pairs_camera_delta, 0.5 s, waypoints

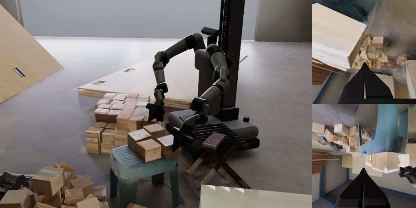R -37 89 1781, -44 72 -54, 87 18 -47, 0. L 83 210 1456, -51 85 10, 69 47 -54, 0. Camera 1050, 0 -94 -34

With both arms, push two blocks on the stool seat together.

R: position x=-2 y=+50 z=-70 rotation rx=-2.9 ry=-4.8 rz=-0.2 | L: position x=-5 y=-1 z=+0 rotation rx=-0.9 ry=+0.1 rz=+0.7
